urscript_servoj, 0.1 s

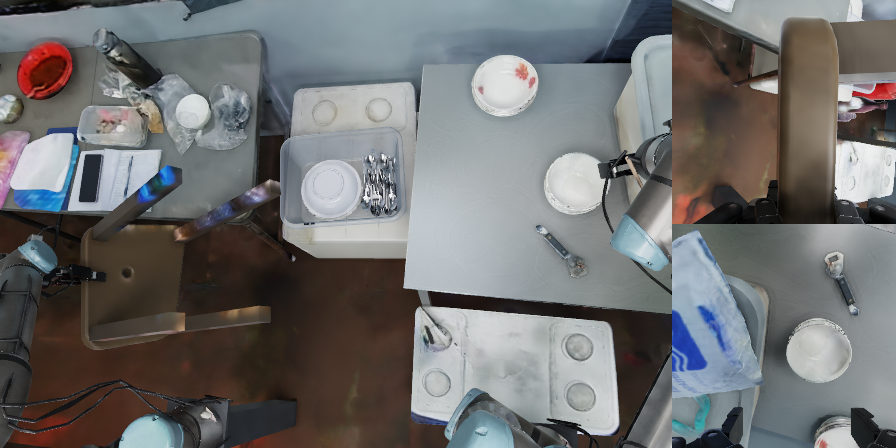R joints 59 -93 99 -115 -81 -43, 558 -537 334, 36 -4 -93, -20 97 -12, 87. L joints 126 -76 110 -105 -120 -147, 359 661 107, 6 -57 -82, 12 -81 57, 37. Camera 169 -202 1313, 26 20 -94, 5 -98 -19
servoj([1.0255, -1.6271, 1.7259, -2.0070, -1.4187, -0.7442]) # right
rq_move(1) # right
servoj([2.2021, -1.3305, 1.9255, -1.8283, -2.0895, -2.5574]) # left
rq_move(148) # left

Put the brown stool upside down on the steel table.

rq_move(0) # right
servoj([2.1329, -1.4536, 2.0031, -1.8385, -2.2381, -2.7051]) # left
rq_move(255) # left
